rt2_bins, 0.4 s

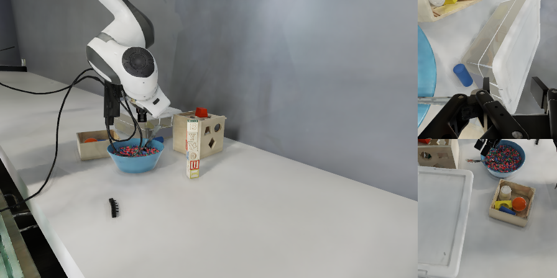R 503 23 167, 46 74 -49, 25 43 87, 54. Camera 43 -746 356, 69 66 -31, 70 -71 6

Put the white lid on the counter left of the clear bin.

0 141 157 108 149 115 128 97
